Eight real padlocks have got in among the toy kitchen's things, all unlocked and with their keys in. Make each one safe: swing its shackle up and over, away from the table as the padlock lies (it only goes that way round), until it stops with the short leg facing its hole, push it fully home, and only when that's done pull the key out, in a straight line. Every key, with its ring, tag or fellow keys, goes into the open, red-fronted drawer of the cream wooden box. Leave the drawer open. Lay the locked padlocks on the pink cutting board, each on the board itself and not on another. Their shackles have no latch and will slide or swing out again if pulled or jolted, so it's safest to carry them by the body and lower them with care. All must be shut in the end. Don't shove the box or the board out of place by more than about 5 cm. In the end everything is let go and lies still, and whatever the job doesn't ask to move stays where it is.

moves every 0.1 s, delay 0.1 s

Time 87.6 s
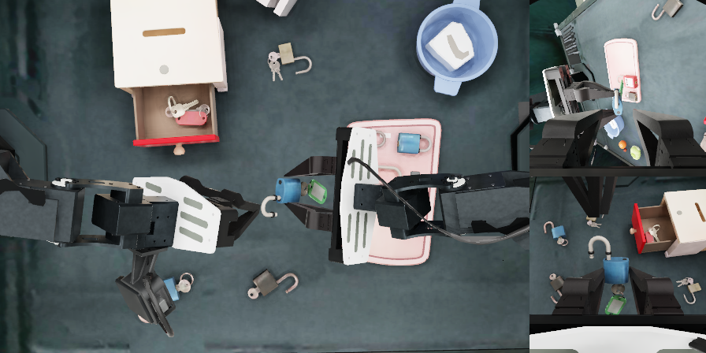C591 R511673248429570506507499600029 L500663243570571497570430485033

L517514498493493500489
L512510500495495500489
L508506501498498500489
L504502502500499499489
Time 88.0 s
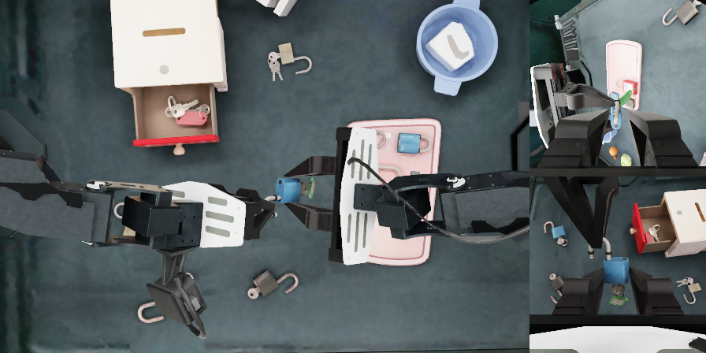C591 R511673248429570506507499600029 L505667242570571496571430494017

L502500503500499499491
L501499503497496500494
L500499503493492501495
L501498503480480502500
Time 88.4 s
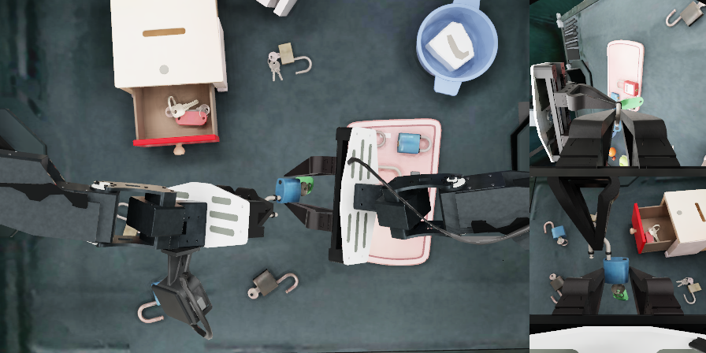C591 R511673248429570506507499600029 L505667242571571496570429498004

L501496504470469503500
L502496505462461504500
L502497506458457505500
L502497508456455505504
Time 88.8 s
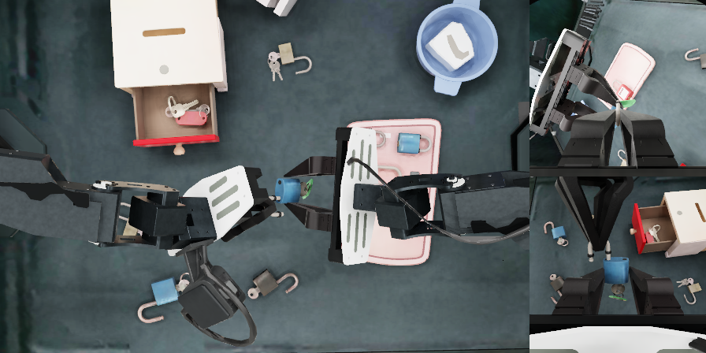C591 R510673248429570506507499600029 L507665242572570496557445562002

L502498508455455505500
L500499509456455506500
L499500509455456506500
L498502509456456505500
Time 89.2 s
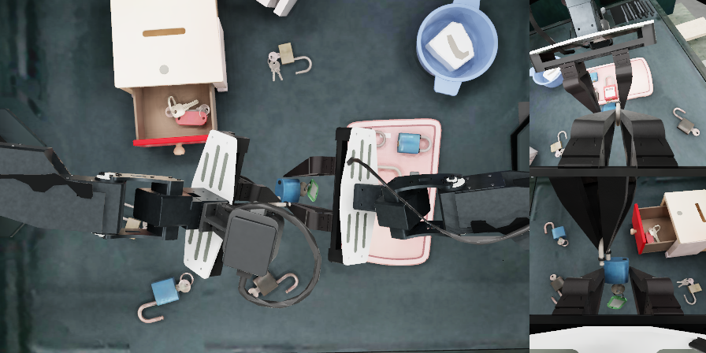C591 R510673248429570506507499600029 L508664244571570496507499600002

L497503508456456505500
L496504507456456505500
L495505507456456505500
L494504506458458504500
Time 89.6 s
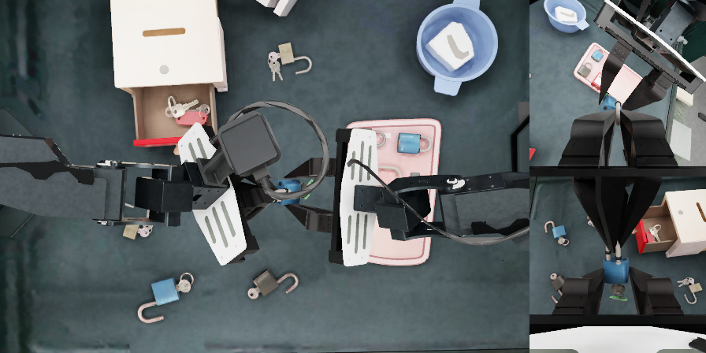C591 R511673248429570505507499600029 L509664246571570496458547577002

L493504505460459504500
L493503503465465503500
L493503503471470503500
L494502502480479502500
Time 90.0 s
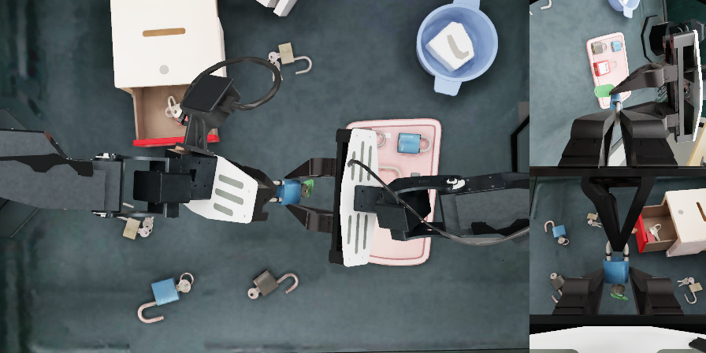C591 R511673248429570505507499600029 L508666248571571496430571508002

L495501501487487501500
L498502501494493500500
L500504501497497500500
L501506502499499500504
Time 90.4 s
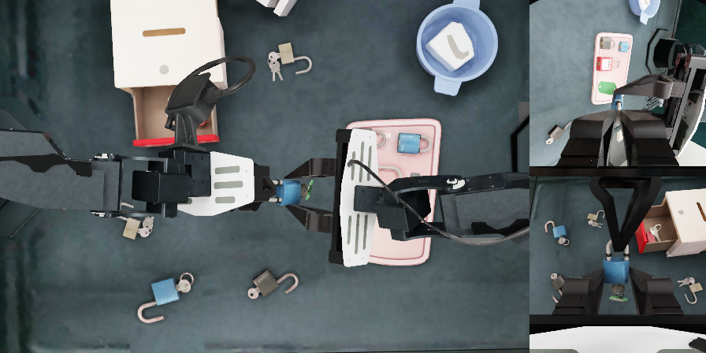C591 R511673247429570505507499600029 L508666248571570496430571492003

L503508501
L503507501
L502507501
L501505501
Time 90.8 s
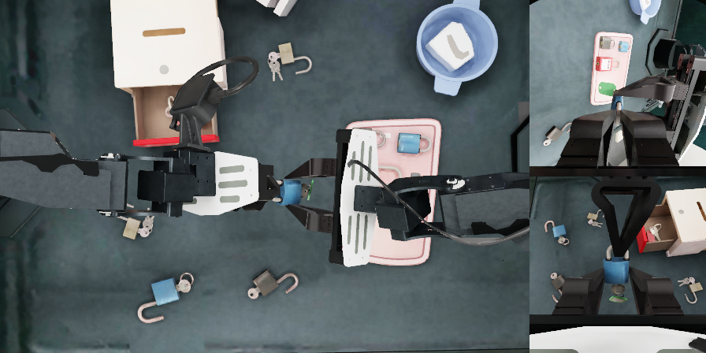C591 R511673248429571505507499600029 L509667248571570496430571492004

L500504501
R499498500 L499504501
R499498500 L500505501
R499498500 L500505501
R499498500 L500504501
R499497501 L499503501
R499497500 L499503501
R499497500 L499503500
R499497501 L499503500
R498497500 L499503501
R499497500 L499503500
R499497500 L499503501
R499498500 L499503501
R499497500 L499503501
R499498500 L499503501501500500534
R499498500 L499503501501500500534
R499498499 L498503501502501500522
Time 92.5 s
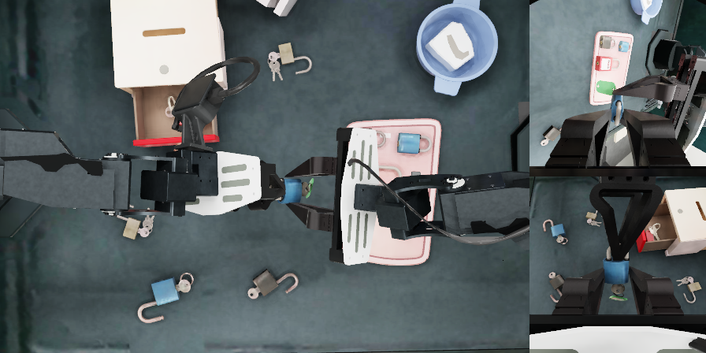C591 R511673248429571506507499600029 L510668248572570496430571490023

R500499496 L498503502502501501505
R500499496 L499502501
R500499497 L499500501
R500499497
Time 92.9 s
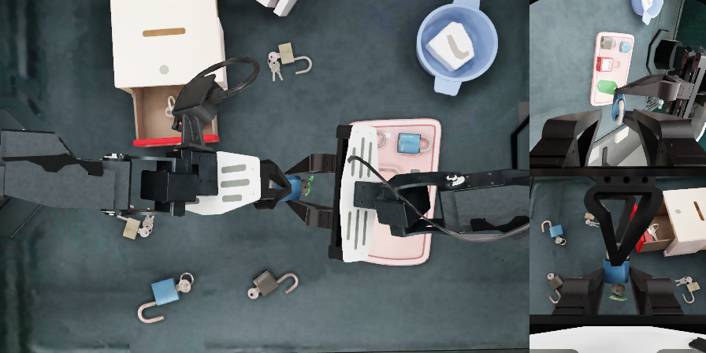C591 R511673249429571506508499600029 L509669248571570496430571490036

R500499497 L496497500
R500499497 L494493501
R500500498497501501490 L489486501
R500499499495503501490 L484480502
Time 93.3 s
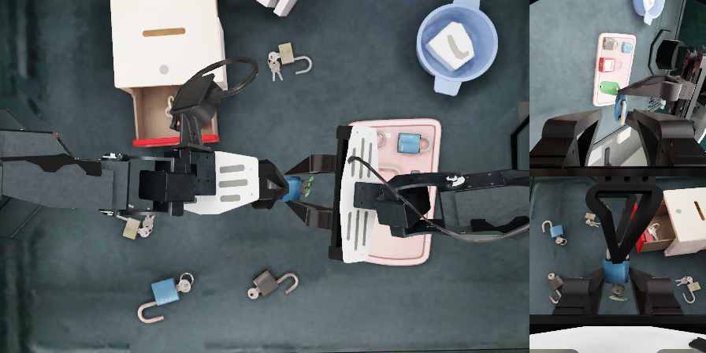C591 R511673248429570506508499600029 L508668249570571497429570491036

R500499501483517503490 L485477504503503503500
R500500503471530504490 L487478505505505506500
R500500503463537506490 L495480507506506507500
R501501502460540506490 L500482507505505507500
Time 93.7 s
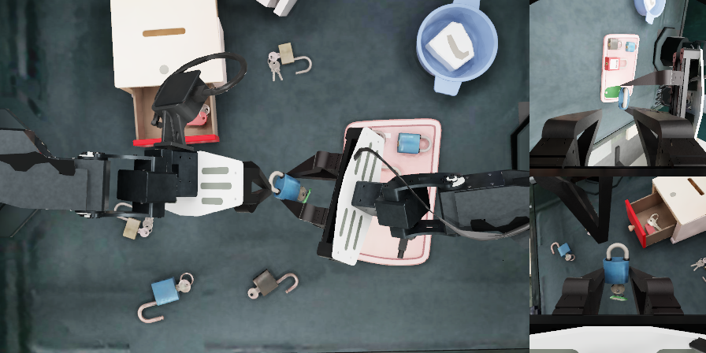C591 R510673249428570506533526591029 L503663249566575496425566498036

R502502502458540506490 L502488506503503504500
R503503502457540506490 L503493504
R504504501457540506490 L503496503
R503503501456540507490 L503495503
